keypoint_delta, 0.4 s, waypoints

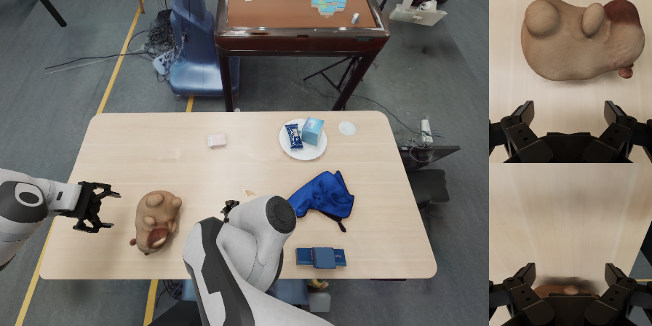R -77 673 67, -43 90 2, -5 0 -100, 85. L -436 672 120, 37 93 0, -1 0 -100, 85. Camera 794, -1 92 39, 100 1 0

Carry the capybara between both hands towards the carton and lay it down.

R378500529514505501512506501 L497503507496499501505500492
